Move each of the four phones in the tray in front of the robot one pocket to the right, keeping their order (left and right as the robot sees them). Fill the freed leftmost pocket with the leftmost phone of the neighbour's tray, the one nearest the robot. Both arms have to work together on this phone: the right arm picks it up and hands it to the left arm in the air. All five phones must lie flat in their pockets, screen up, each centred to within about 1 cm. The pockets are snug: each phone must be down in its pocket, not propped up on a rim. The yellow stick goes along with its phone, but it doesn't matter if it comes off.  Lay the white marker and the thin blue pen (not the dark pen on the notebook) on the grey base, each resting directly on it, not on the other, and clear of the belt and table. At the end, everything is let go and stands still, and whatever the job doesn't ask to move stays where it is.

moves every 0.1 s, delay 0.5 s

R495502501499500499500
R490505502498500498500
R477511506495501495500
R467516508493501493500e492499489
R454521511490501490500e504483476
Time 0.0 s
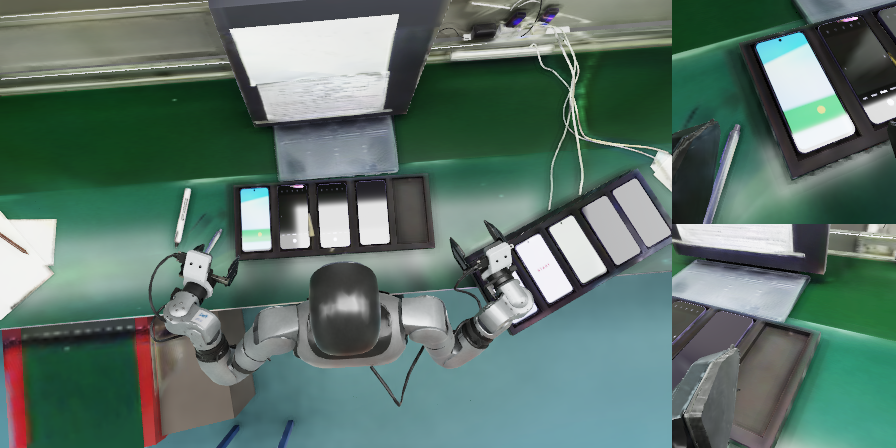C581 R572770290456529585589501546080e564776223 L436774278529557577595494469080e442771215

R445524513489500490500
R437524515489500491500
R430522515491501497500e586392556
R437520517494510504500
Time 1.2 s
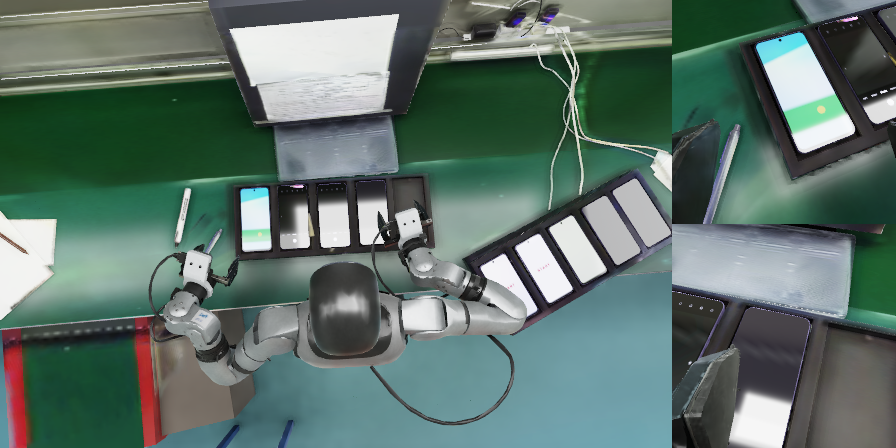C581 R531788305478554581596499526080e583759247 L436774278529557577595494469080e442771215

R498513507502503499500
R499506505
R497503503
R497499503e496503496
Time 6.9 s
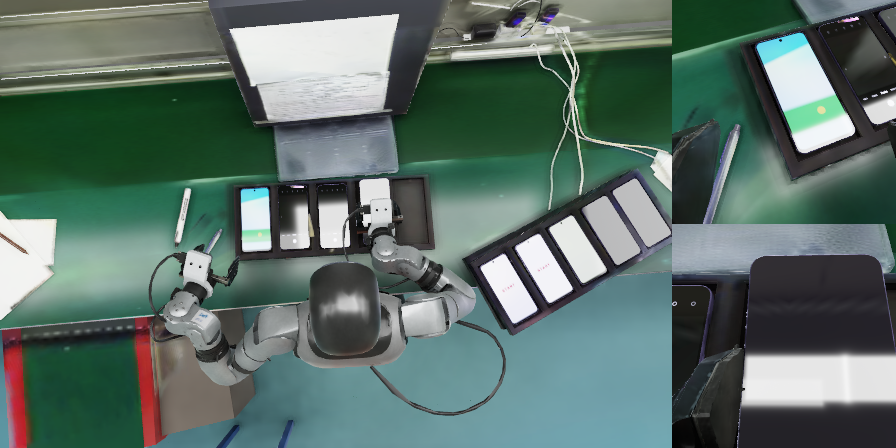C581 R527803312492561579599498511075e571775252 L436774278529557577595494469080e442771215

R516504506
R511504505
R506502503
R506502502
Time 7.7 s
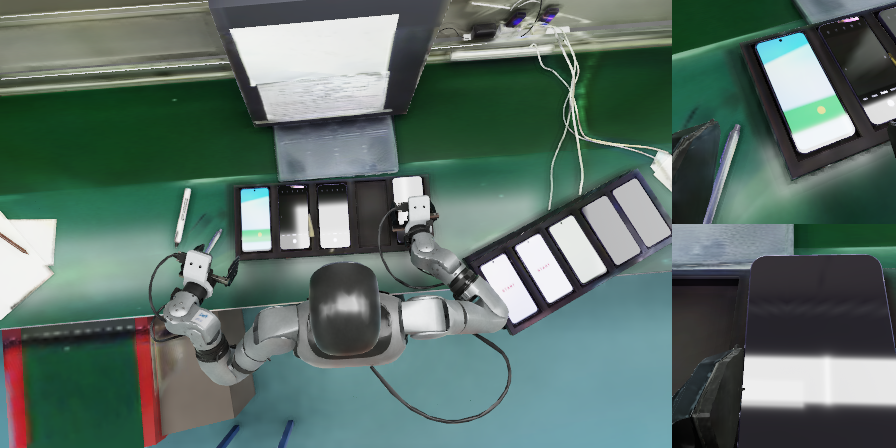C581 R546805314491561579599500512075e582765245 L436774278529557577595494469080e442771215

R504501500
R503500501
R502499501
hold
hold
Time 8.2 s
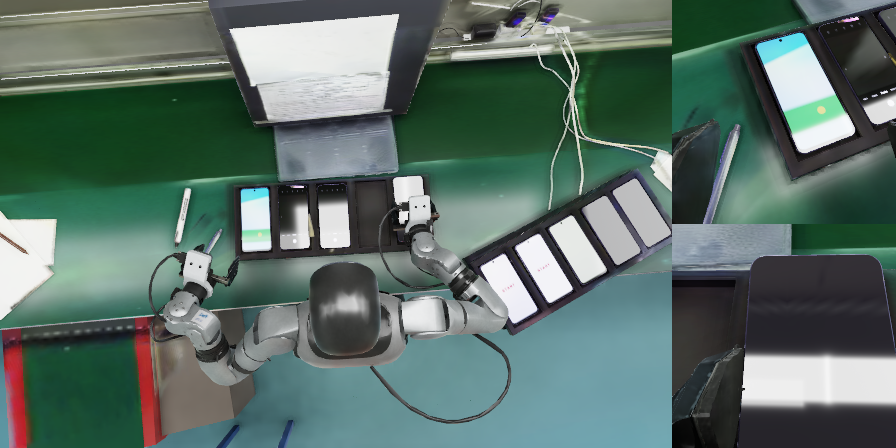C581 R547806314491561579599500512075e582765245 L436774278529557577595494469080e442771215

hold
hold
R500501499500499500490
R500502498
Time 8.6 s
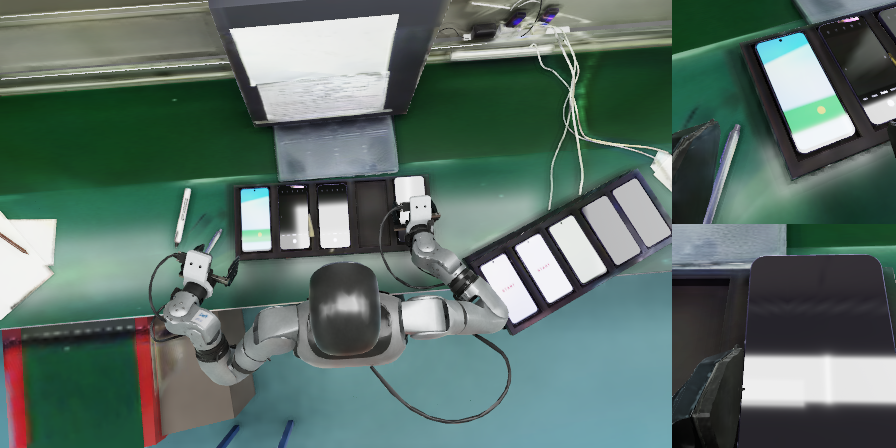C581 R547806314492561579599499511075e582765245 L436774278529557577595494469080e442771215

R500504498
R500504499
R500506498
R500507497
R500507496
R500508496
R500510496
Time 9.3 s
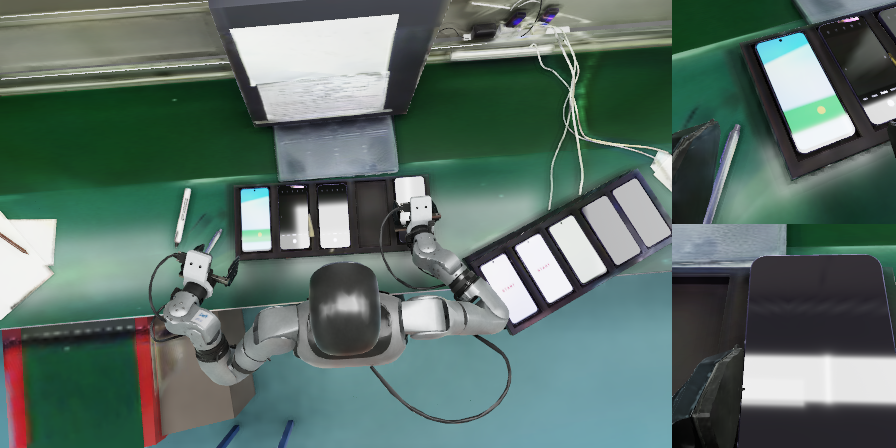C581 R548806314491560579599499512075e582765245 L436774278529557577595494469080e442771215

R500510496
R500510496
R499510496
R499509497
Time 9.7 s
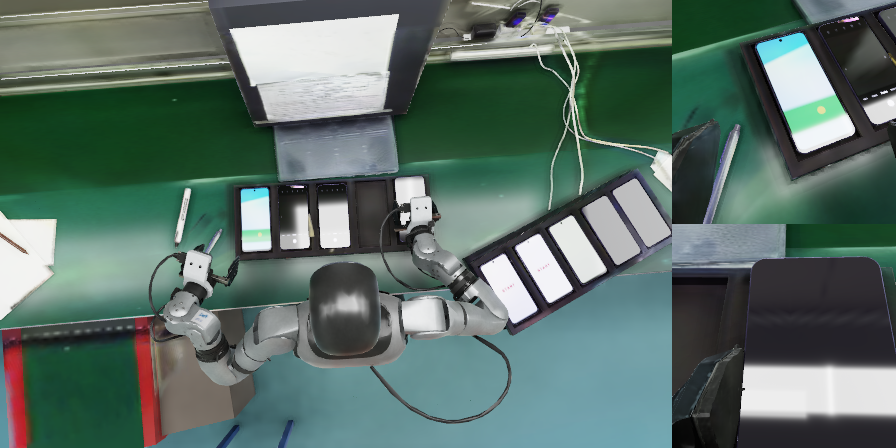C581 R548806314491559580599499512075e582765244 L436774278529557577595494469080e442771215

R500500500500500500490
hold
R500500499
hold
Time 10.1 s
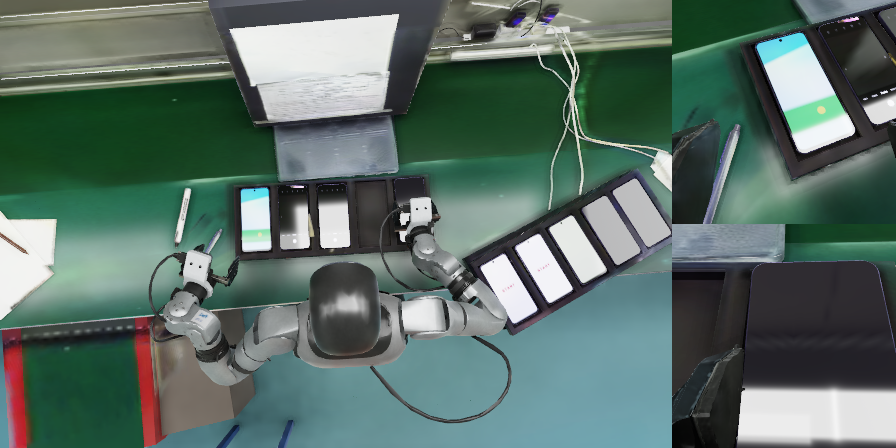C581 R548808314491559580599499512075e582766244 L436774278529557577595494469080e442771215

hold
hold
hold
R499499499
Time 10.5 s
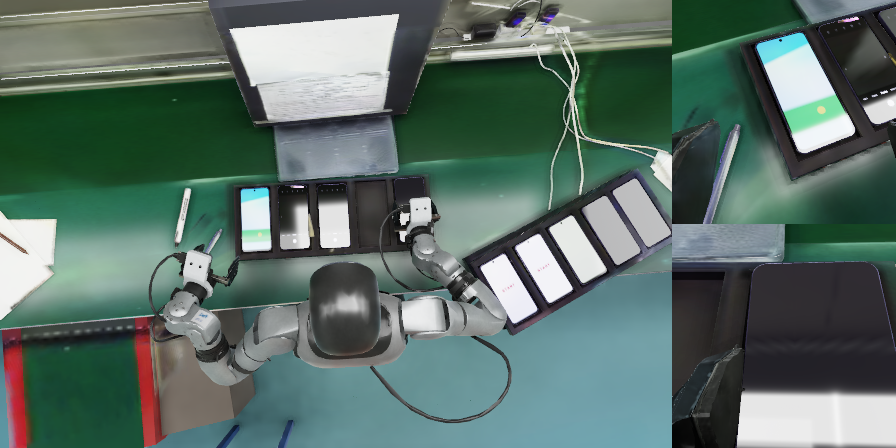C581 R548808314491559580599499512075e582766244 L436774278529557577595494469080e442771215

R500497499
R500498498
R500499497500501500490
R499501497
R498502498
R498504500
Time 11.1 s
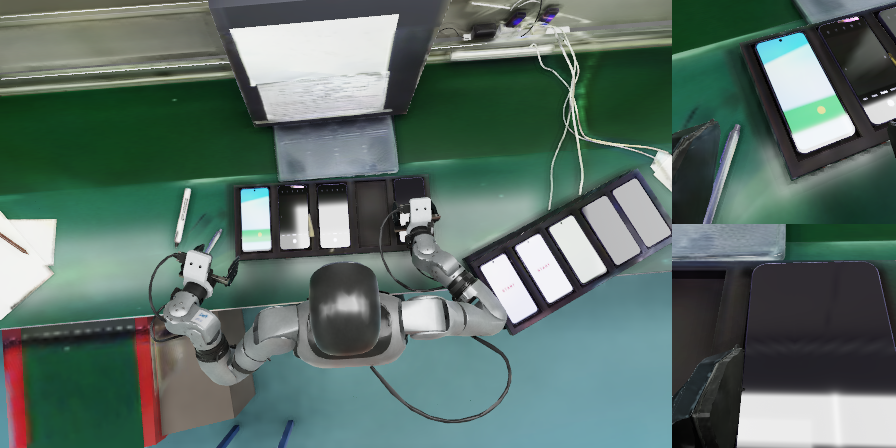C581 R547807314491559580599499512075e582766244 L436774278529557577595494469080e442771215

R498505500
R500505500
R499505500
R499507500
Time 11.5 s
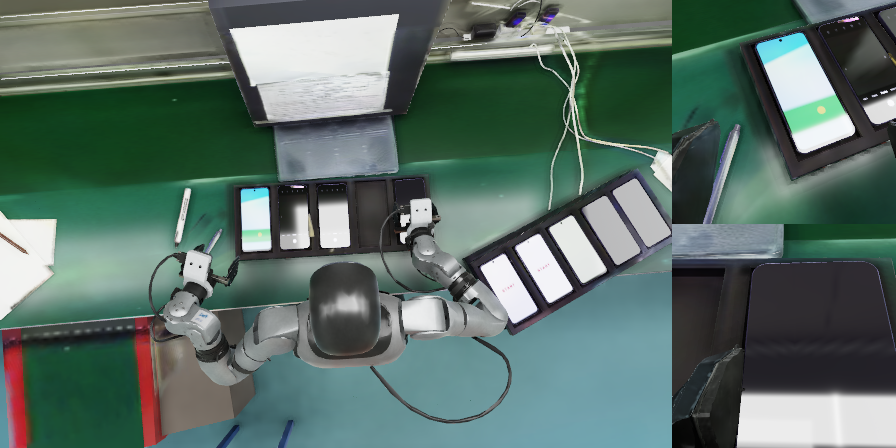C581 R548807313492560580599499511075e582765243 L436774278529557577595494469080e442771215

R500506499
R500504499
R500503499
R500503499
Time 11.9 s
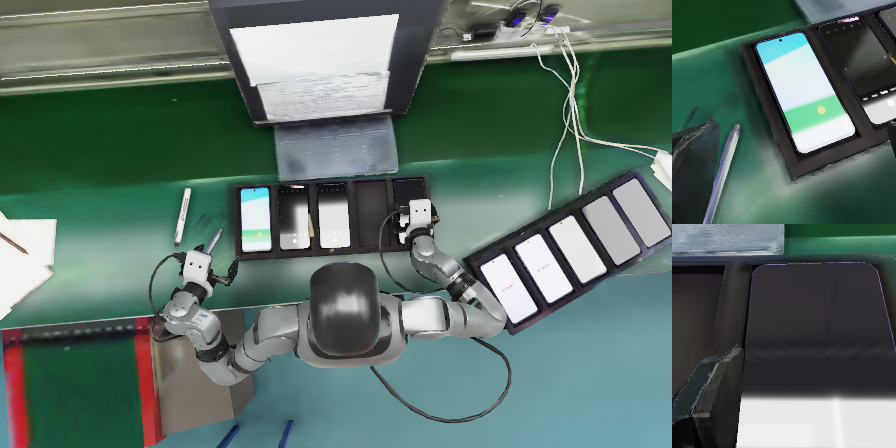C581 R547809313492559580599499511075e581766243 L436774278529557577595494469080e442771215

R500503499
R500503499
R500503499
R499503499
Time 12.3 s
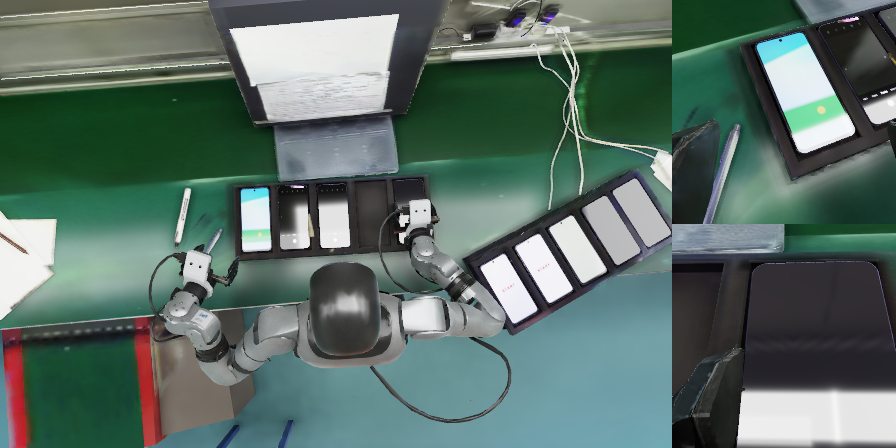C581 R547809313492559580599499511075e581767243 L436774278529557577595494469080e442771215

R500502499
R500500500
hold
hold
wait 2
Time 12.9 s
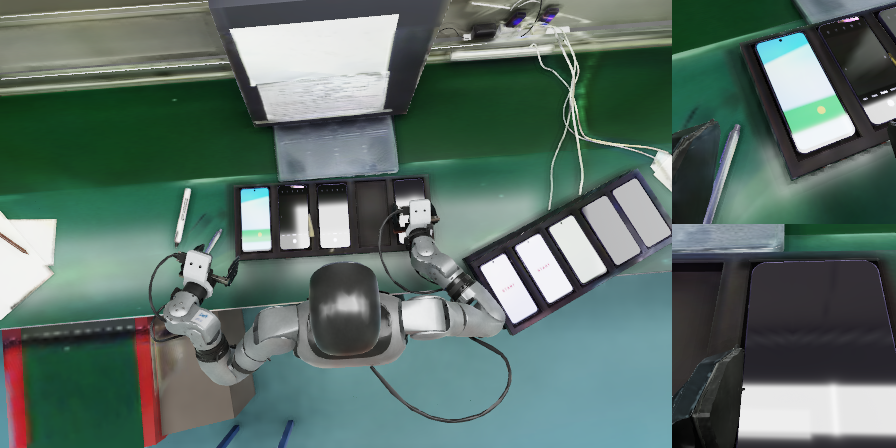C581 R547809313492559581599499511075e581767243 L436774278529557577595494469080e442771215

R500500500500500500514 L502501503499503501500
R500500500501500500505 L504502505498506503500
L508505512496514507500
L511507517494520510500
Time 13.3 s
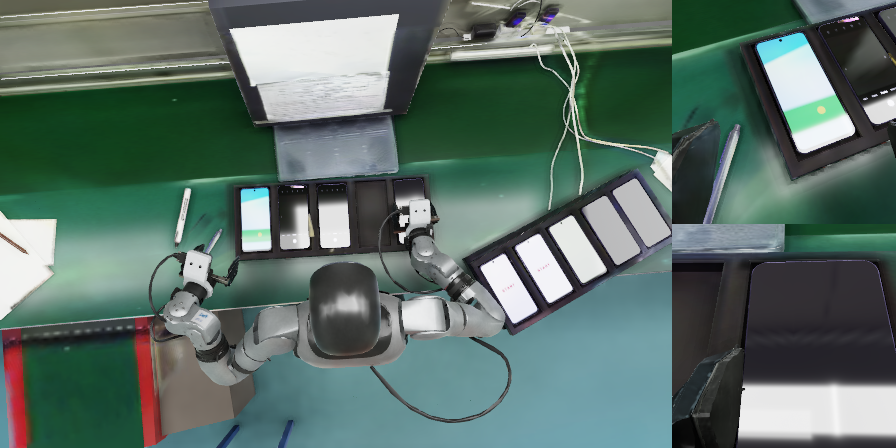C581 R547809313492559581599499511075e581767243 L436774278529557577595494469080e442771215

R500497499 L515510523491527513500e473471516
R500495499 L517512525490531515500e470464523
R502487498 L522512526489534513500
R505481497499500500500 L521512527490533512500
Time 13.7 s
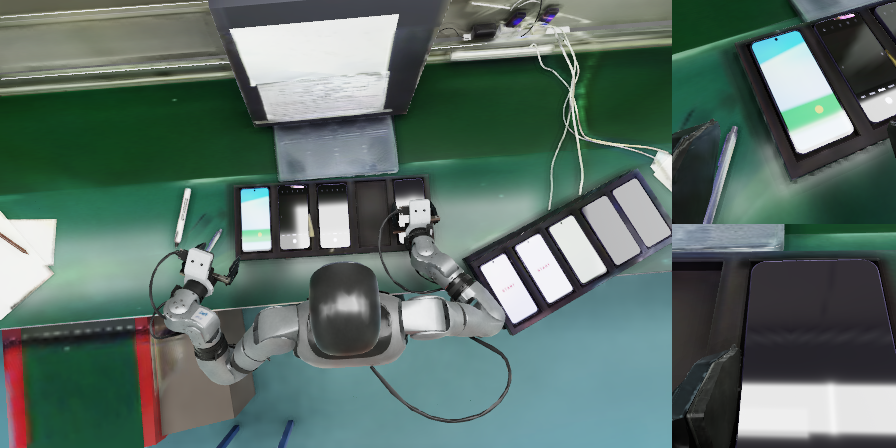C581 R548809313492559580599499511079e581767243 L438774280532560573593495463080e439768217

R514477488497498499500 L519513526489532513500
R521477481495496499500 L518515524489531513500
R532476472494494499500 L518516523488531513500
R537473470495493501500 L517518521487530513500
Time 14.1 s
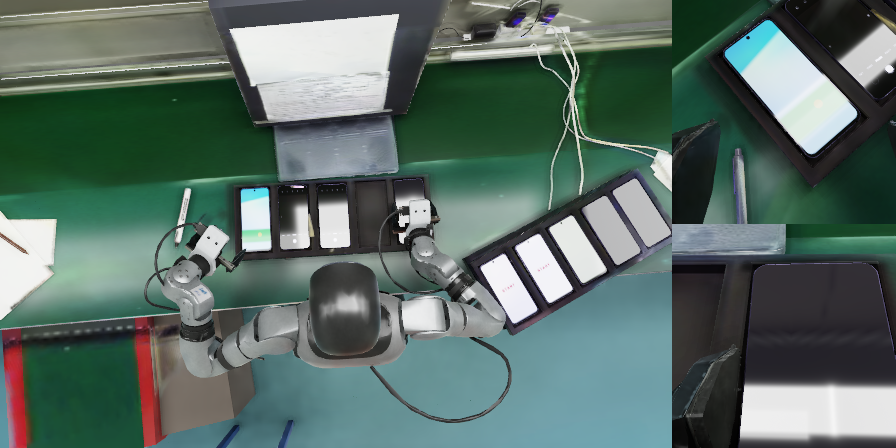C581 R548808313492558581599499511079e582764242 L443777289542574552574505432080e431758225

R541471470496492501500 L517523514487531515500e510502551
R540466477499492501500e492445467 L515528509489531518500
R542466481501491500500e486464462 L518523504496532518500
R546468479500490497500 L522516505503533516500
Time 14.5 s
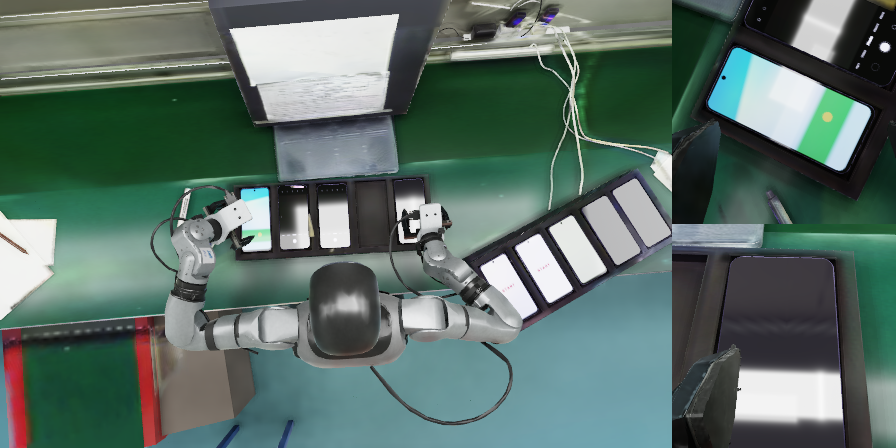C581 R556802305491566575599496515079e587751238 L450779300544586528540509409080e427748241

R547479469495489495500 L525510504508533514500
R548486462492490494500 L530507506511535513500e510497519
R548492457491491494500 L531506506512535512500e511494519
R549495453490491494500 L532506505512535511500
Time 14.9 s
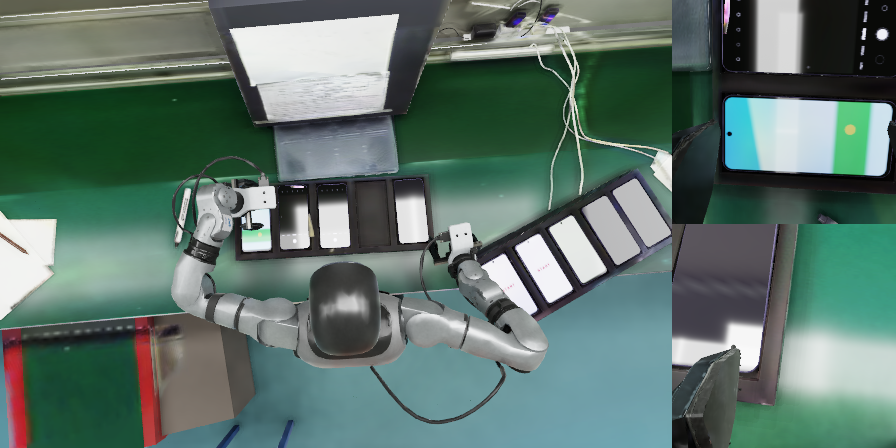C581 R571796290484573566597500523079e587730227 L459786305535594503500503400080e430747258

R550498450489491495500e494504488 L534509503511535511500
R550499447489491495500e497509491 L534506506513536511500
R544503452490494495500 L533505508513536511500
R536507456490496495500 L532504508513535511500e521492523
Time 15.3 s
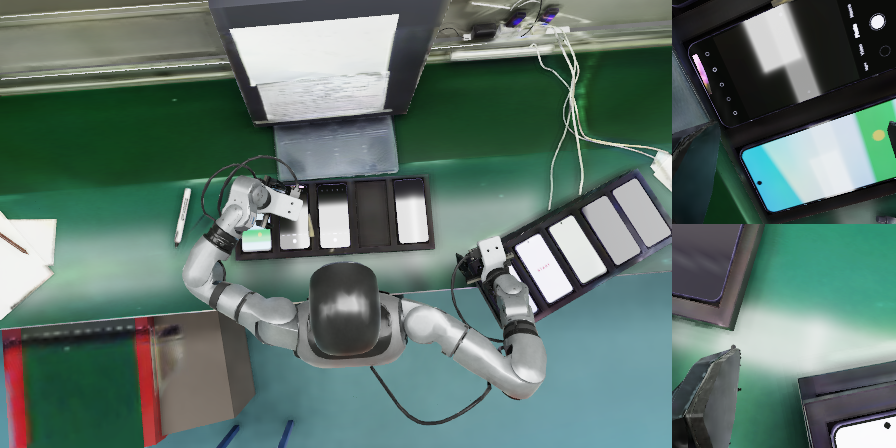C581 R585790277479579558593499536079e582724218 L469790306520598500460508409080e434750266

R524510471493498497500 L532505508513534511500e523489523
R516511480495500498500 L531506507512534512500
R509510487497502499500 L530509505510532511500
R507507490497502499500 L528507507511530510500
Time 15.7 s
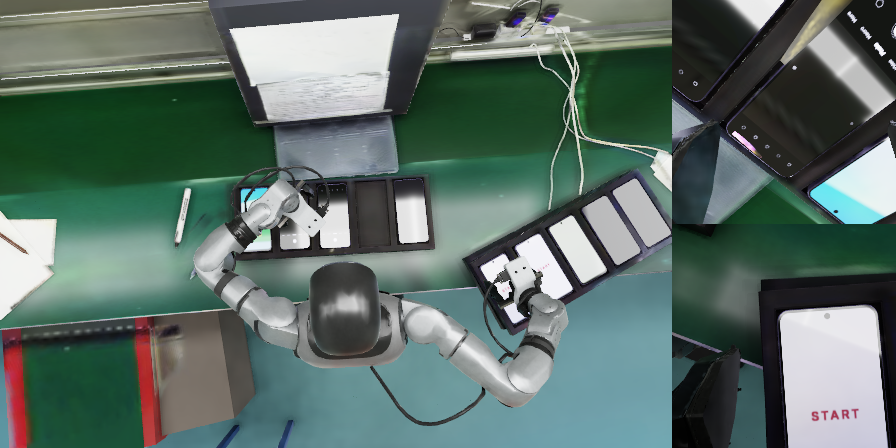C581 R601790261476586545587499549079e581726215 L482794306508600505421510440080e441749274

R506504492498502498500 L521508508509522507500
R506501493498502498500 L515509508508516505500e516494509
R505499494499502499500 L508509508505508502500e509494505
R505499494499503499500 L504508506504504501500
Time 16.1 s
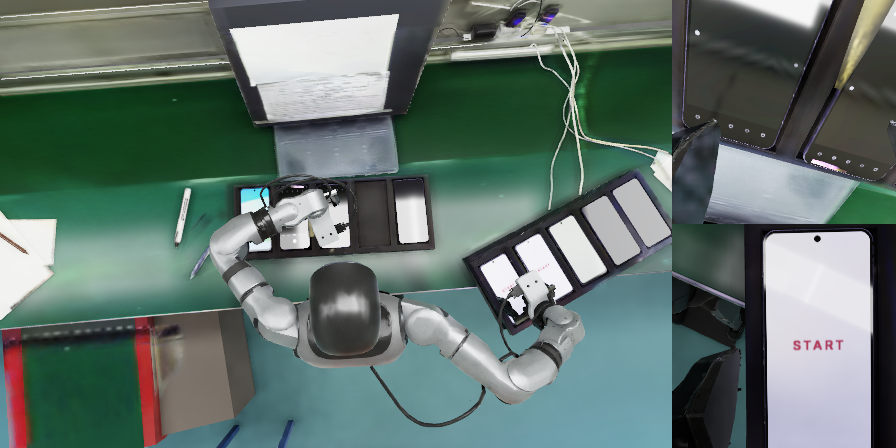C581 R605794257476588541586500551079e582729216 L492798306500599514404504472080e448749280

R506499494499503499500 L503505505
R504499495 L503502505503500499500
R503499498 L504498506503500499500
L504496506503500499500
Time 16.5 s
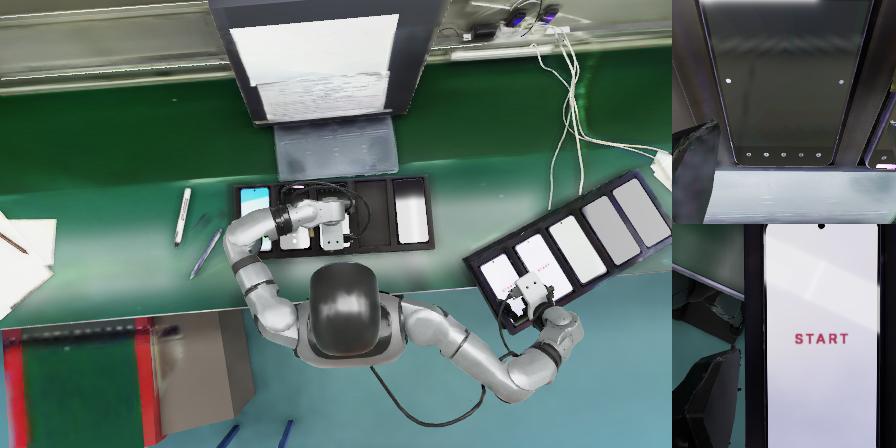C581 R605795256476588541586500552079e582730216 L497803307497598521400498494080e453749283

L504494506
L504494506
L504494506
L504494506
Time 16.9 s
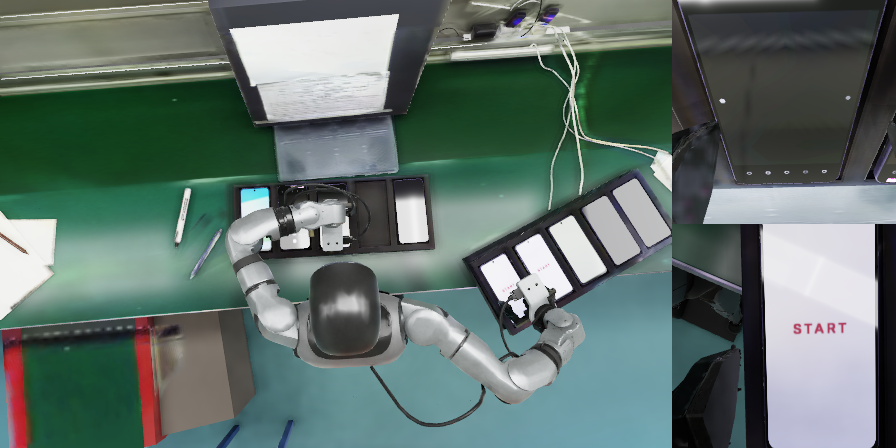C581 R606795255477589540587500550079e582730216 L497806306496598521400498494080e454749283

L503494505
L503495504
L502496502
L501498501
hold
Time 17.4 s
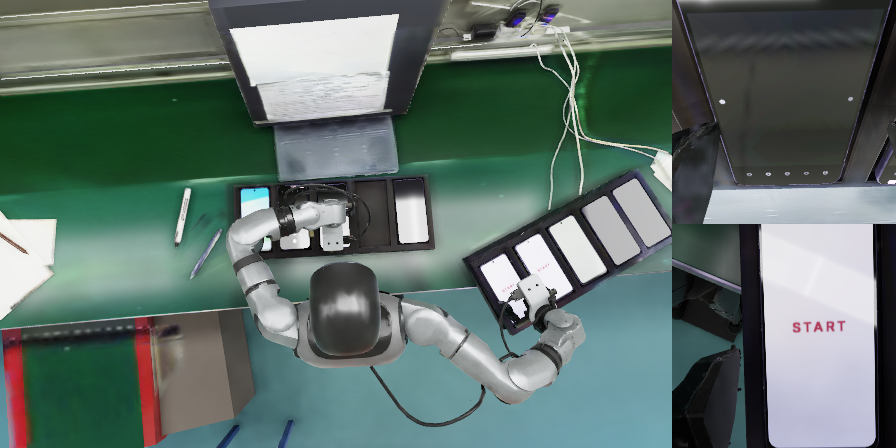C581 R606794255477589540587500550079e582730215 L497806307496597522400498494080e455750283

hold
hold
L501502502
L502504504
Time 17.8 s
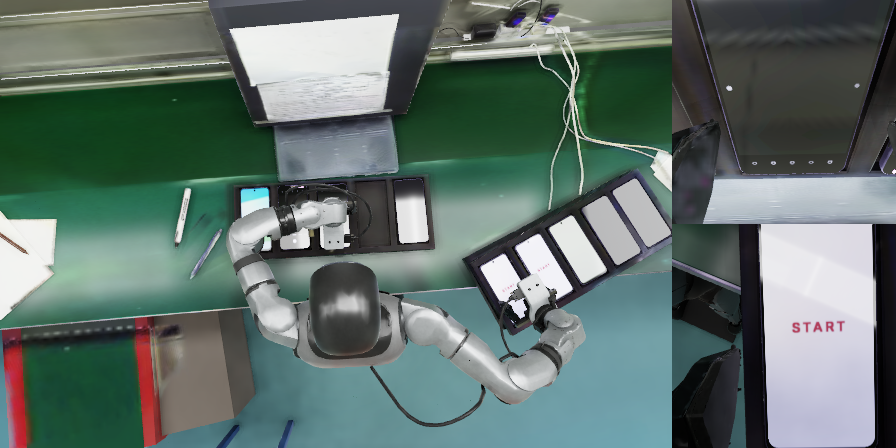C581 R606794255477589540587500550079e582730215 L498805308497597523400499495080e455749284

L501507504
L500509501
L499511499
L499511498
L498510499
L499509499
L499508498
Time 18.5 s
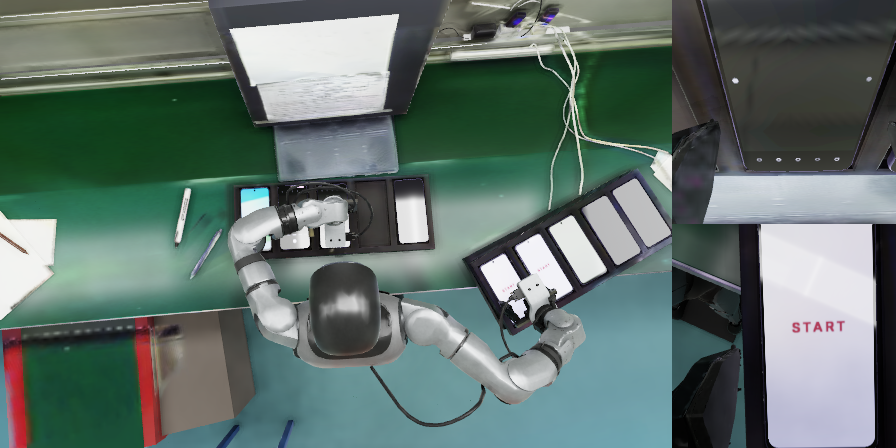C581 R606794255477589540587500550079e582730215 L499806309498597524400499494080e456750284

L499506497
L498504498
L498504498
L498504497499500500482
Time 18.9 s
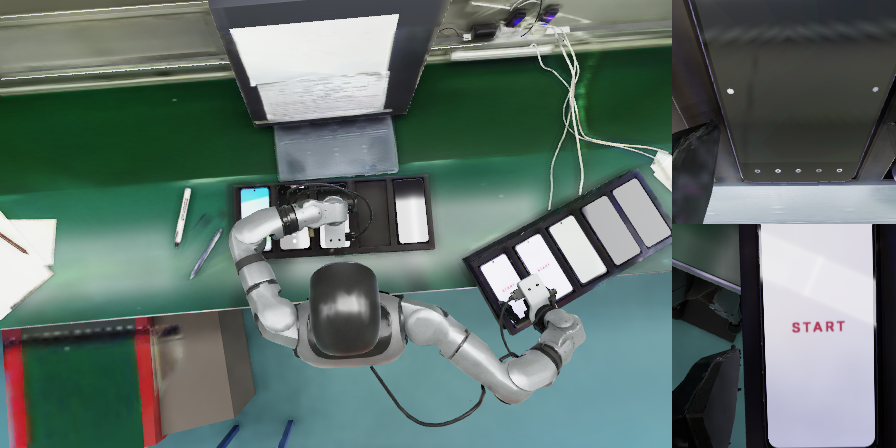C581 R606794255477589540587500550079e582730215 L499808310498597525400499494080e456751284

L498504497499500500482
L499504498499500501488
L499504498498500501488
L498504498498500501488
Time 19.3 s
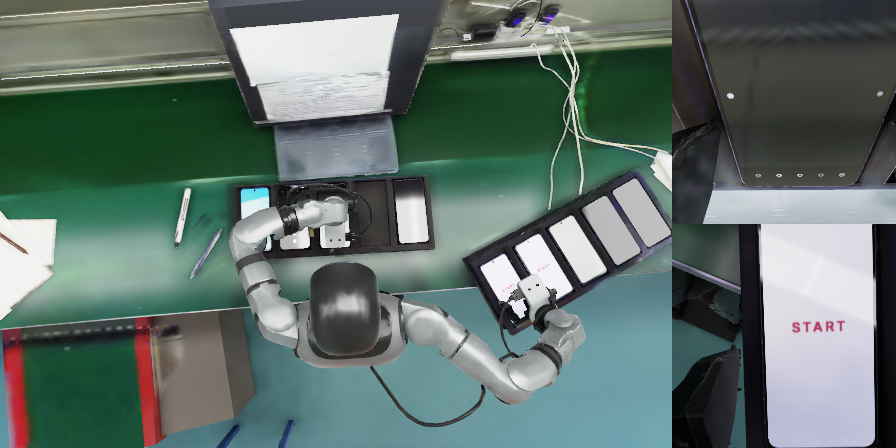C581 R606794255477589540587500550079e582730215 L499808310498597525400499495080e456751284

L499498497
L499492497
L499486497
L500480498
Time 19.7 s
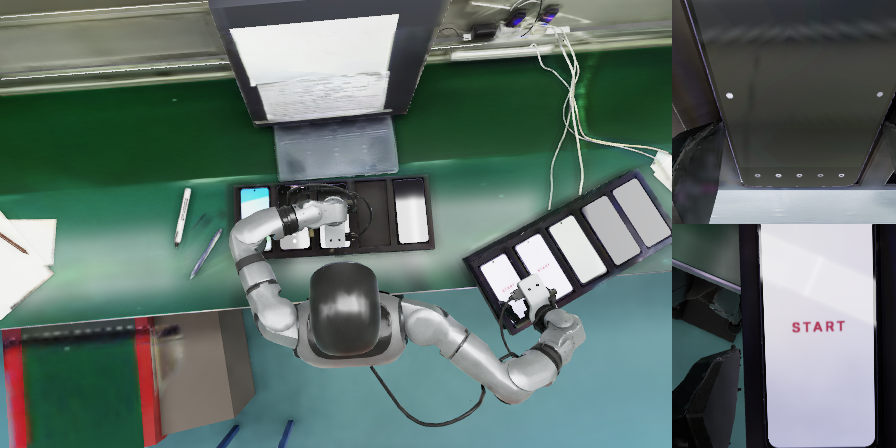C581 R606794255477589540587500550079e582730215 L499808310498597525400499495075e456751284

L503483500
L503489500
L503494501
L503495501
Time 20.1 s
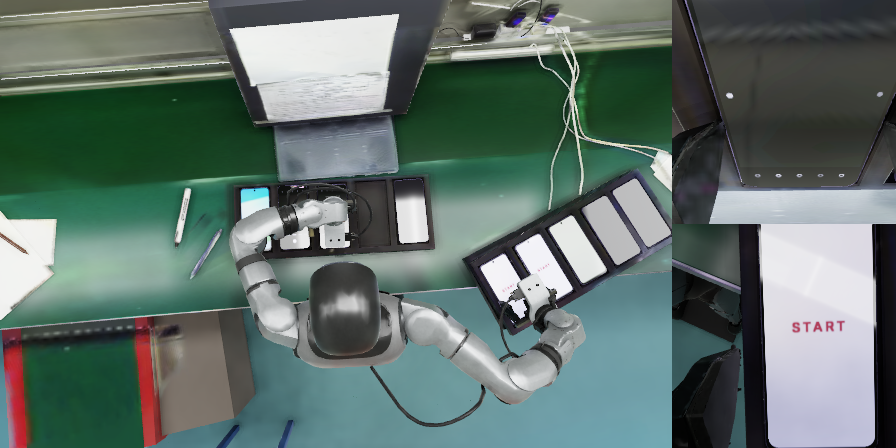C581 R606794255477589540587500550079e582730215 L498807309497597524400498495075e456750284

L502495502
L502495502
L502496501
L501497501
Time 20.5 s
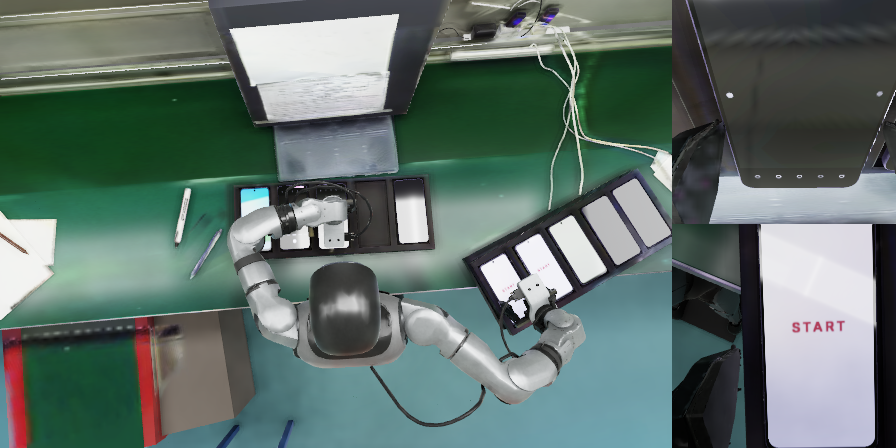C581 R606794255477589540587500550079e582730215 L498805309497597523400498495075e455749284

hold
hold
hold
hold
L506499501
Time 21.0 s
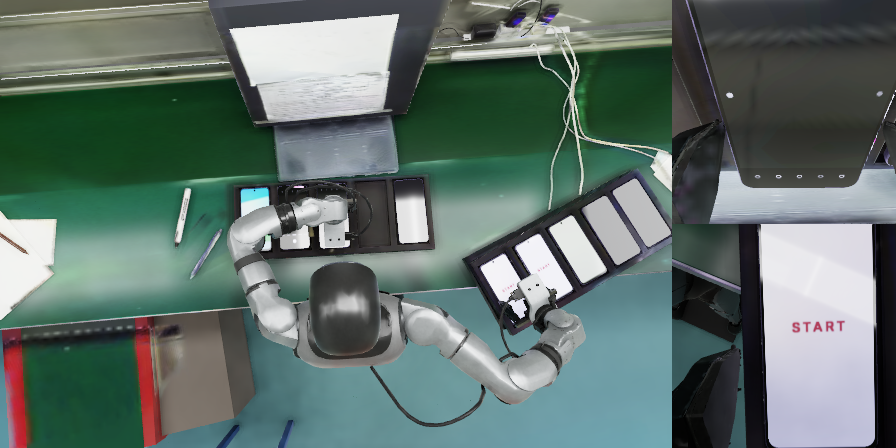C581 R606794255477589540587500550079e582730215 L499803309498597523400499495075e455748284

L512497501
L528496503
L540496504
L549498506
L548501508
L538505507
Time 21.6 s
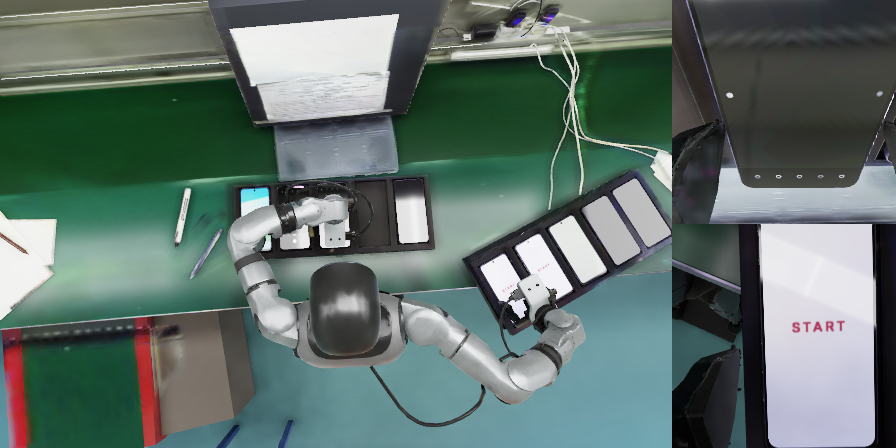C581 R606794255477589540587500550079e582730215 L501803309497597523400498495075e460748285

L526508507
L511509505
L504508503
L500506501
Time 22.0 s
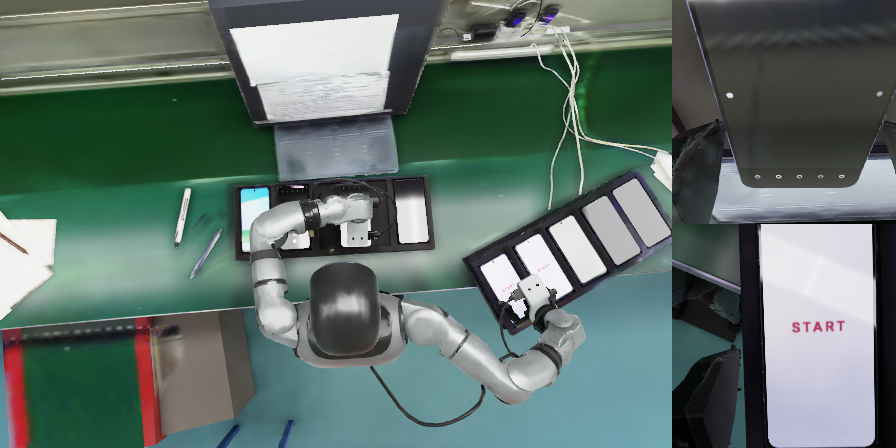C581 R606794255477589540587500550079e582730215 L517801310499597524400499497075e470749287

L499504500
L499504500e502496500
L499504500
L499503499
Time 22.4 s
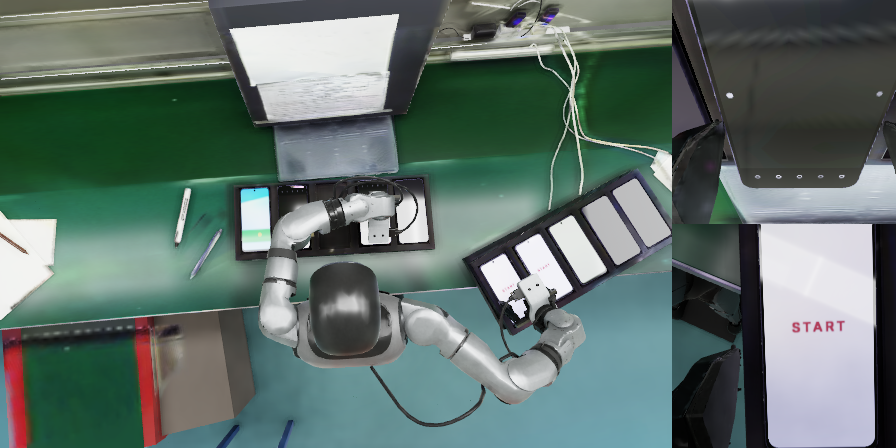C581 R606794255477589540587500550079e582730215 L524803312498597523400500494075e480749287

L499503499
L499502499
L499502499
hold
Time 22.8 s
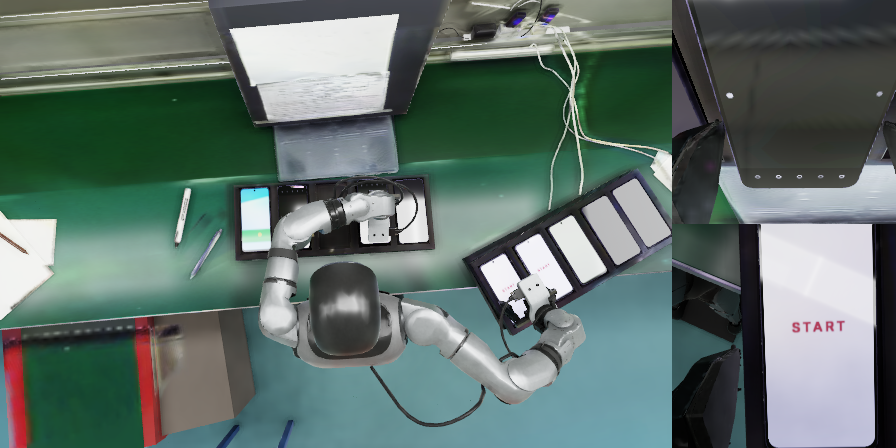C581 R606794255477589540587500550079e582730215 L524804312498597524400499495075e481749287

hold
hold
hold
hold
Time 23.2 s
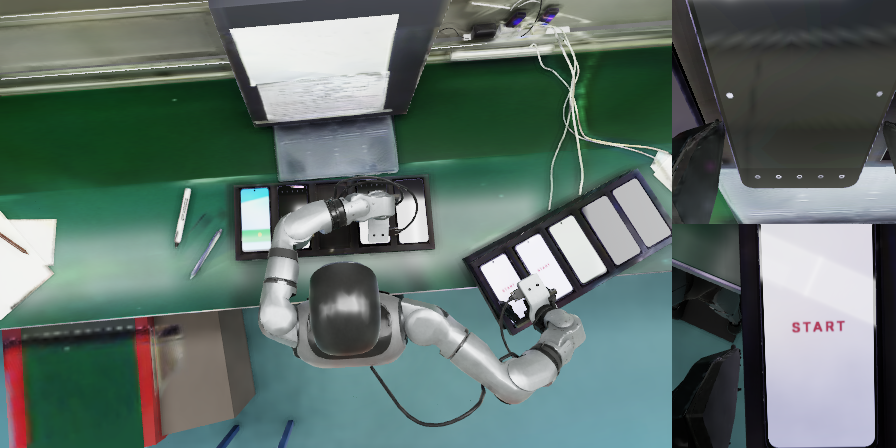C581 R606794255477589540587500550079e582730215 L524804312497597524400498494075e481748287

hold
L500501501
L500503501
L500504501
L499503500
L499503500
L499503500
L499504500
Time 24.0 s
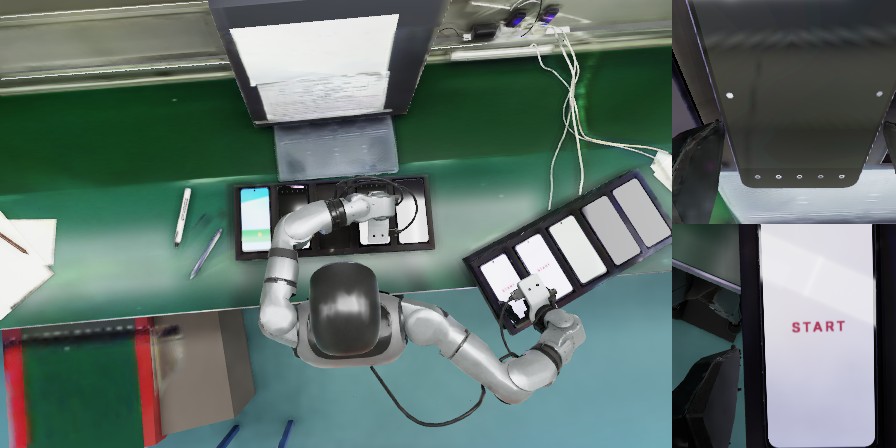C581 R606794255477589540587500550079e582730215 L524805312498597524400499495075e481748287

L500504500
L500504500
L500504500
L499504501
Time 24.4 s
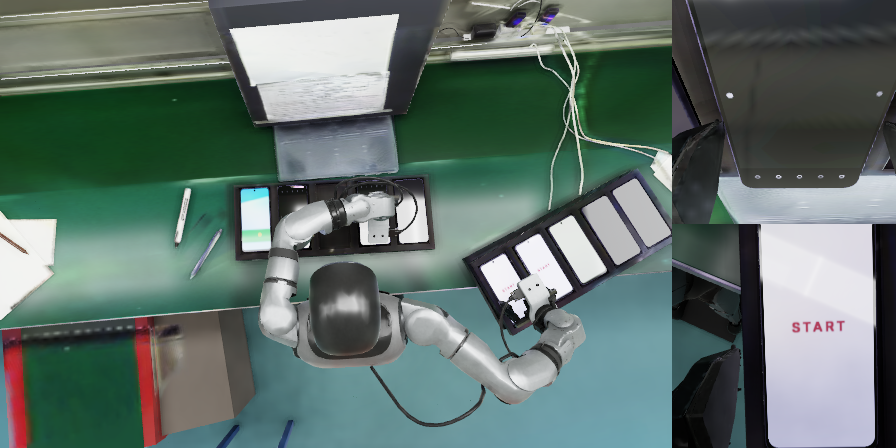C581 R606794255477589540587500550079e582730215 L524806311498597523400499495075e481749286

L500503501
L500503501
L500504502
L500505502
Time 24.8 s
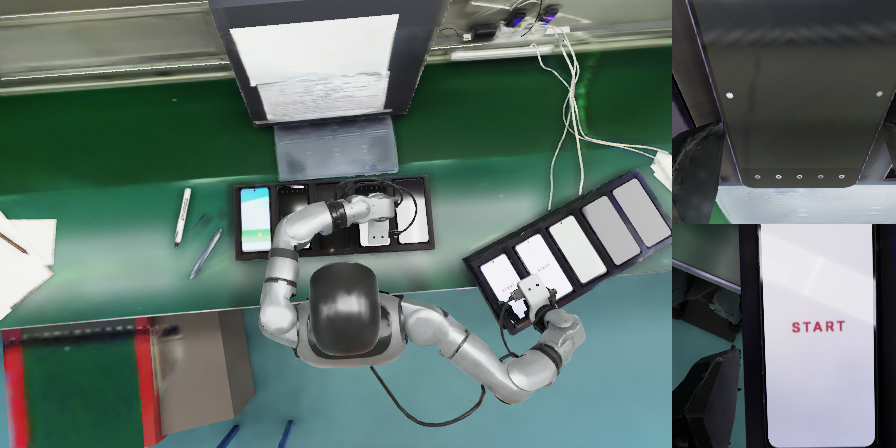C581 R606794255477589540587500550079e582730215 L524807311498597522400499494075e481750286

L499504502
L500502501
L500500500500500500490
hold
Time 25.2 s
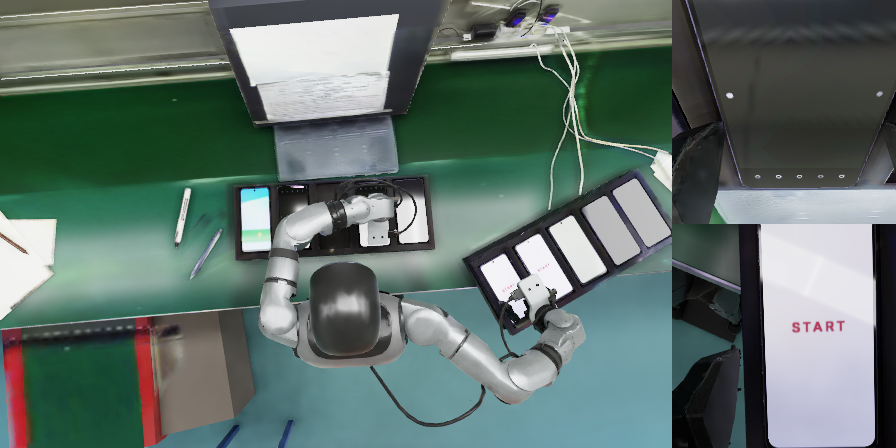C581 R606794255477589540587500550079e582730215 L524808311498597522400499494075e481750286

hold
hold
L500500500500500500514
L500500500500500500505
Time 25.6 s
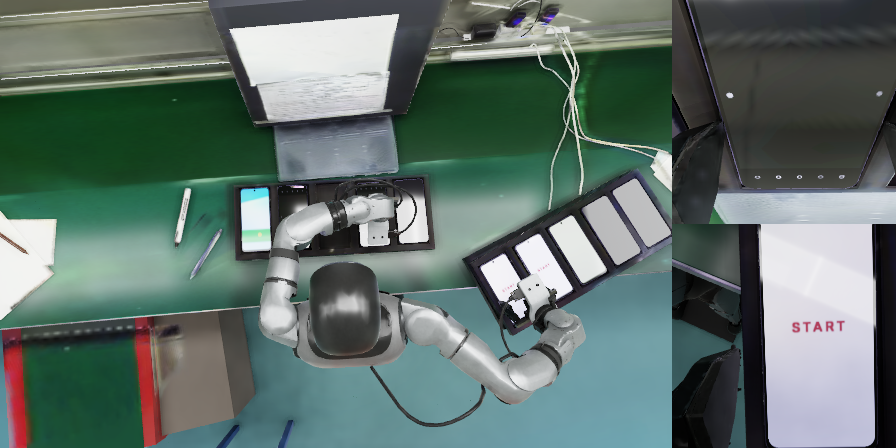C581 R606794255477589540587500550079e582730215 L524808311498597522400499494075e481750286

hold
hold
hold
hold
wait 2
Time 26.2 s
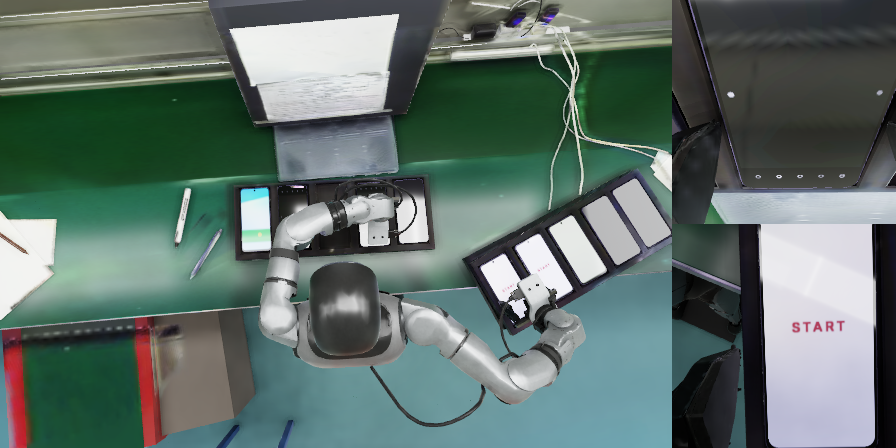C581 R606794255477589540587500550079e582730215 L524808311498597522400499494079e481750286

L500497500
L500493500
L496486500
L491480500
L472483498
L457488494
L441493493
L438496489500502499500
L433497490
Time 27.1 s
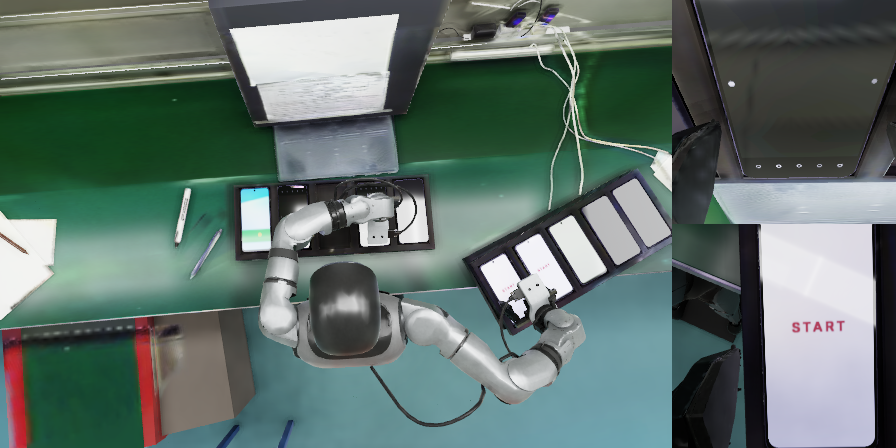C581 R606794255477589540587500550079e582730215 L521804312497597524400499494079e475748287

L432497490501503500500
L439500490500503500500
L446503491500503500500
L467509493500503500500
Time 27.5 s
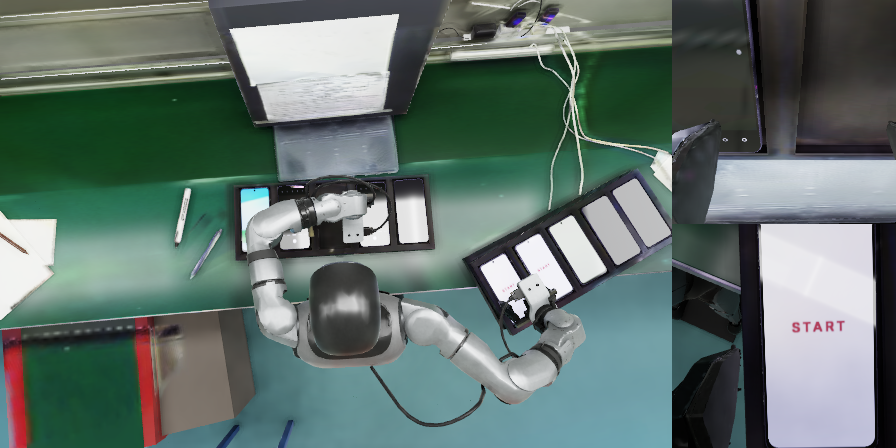C581 R606794255477589540587500550079e582730215 L502802311496597522400498490079e460746285

L481513495
L495512497
L496509499
L497505500
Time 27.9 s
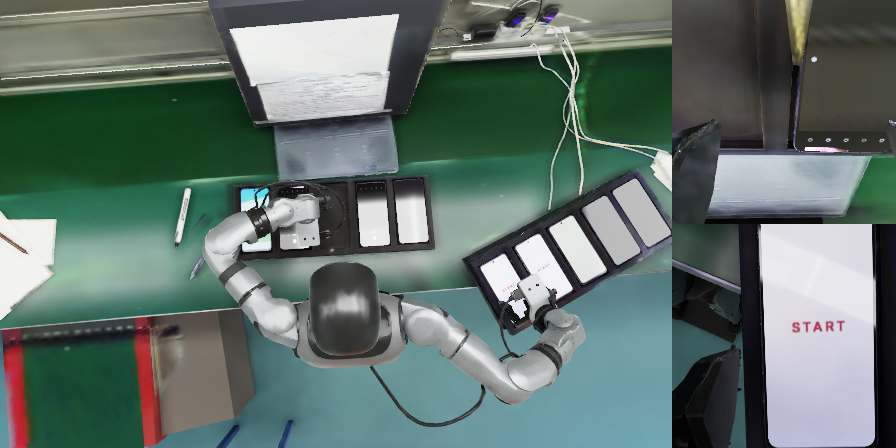C581 R606794255477589540587500550079e582730215 L478801309496597524400499491079e443743277

L498503499
L499502499
L499501499
L499501499
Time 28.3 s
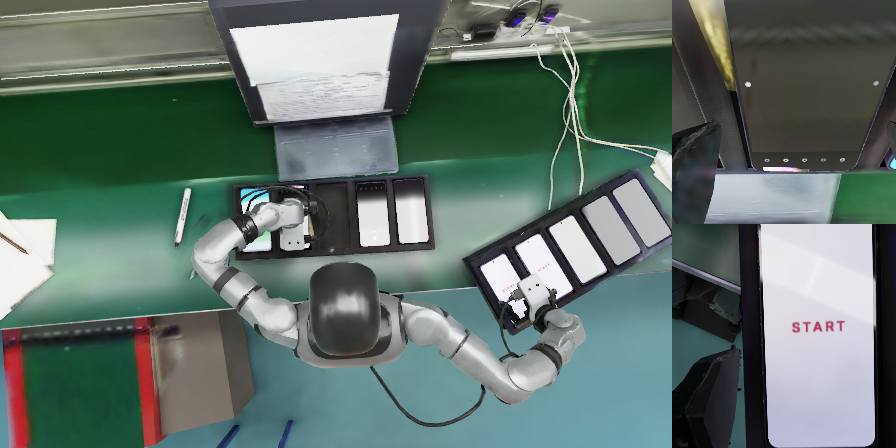C581 R606794255477589540587500550079e582730215 L475805307497597524400499494079e439743273

L499501499
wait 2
L499502500
L498504502
L498506502
L499508502
L500508500
L501507501
L500503501
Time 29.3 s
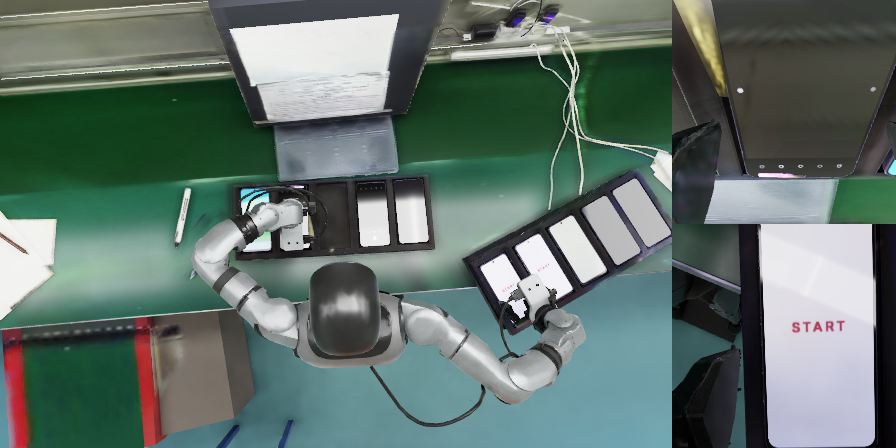C581 R606794255477589540587500550079e582730215 L474806308497597524400499493079e439743273

L501503501
L501503500
L501503500
L501503500500500500483
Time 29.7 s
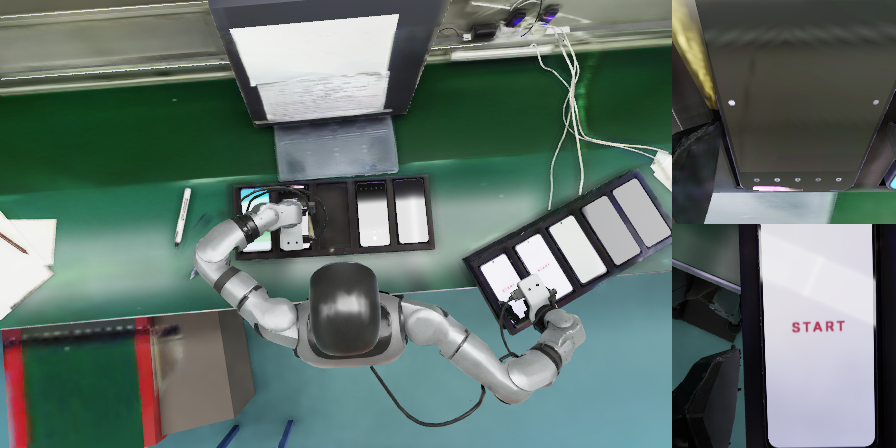C581 R606794255477589540587500550079e582730215 L473808308497597523400499493079e439744273

L501503500500500500483
L500503500500500500488
L500503500500500500488
L500503500500500500488
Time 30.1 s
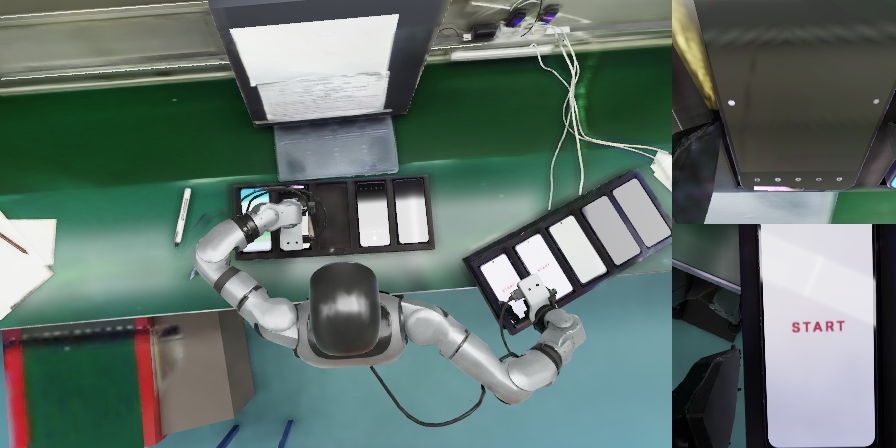C581 R606794255477589540587500550079e582730215 L473808308497597523400498493079e439744273

L500497500
L500491500
L500485499
L501481500
L501485500
L501492501
L502495501
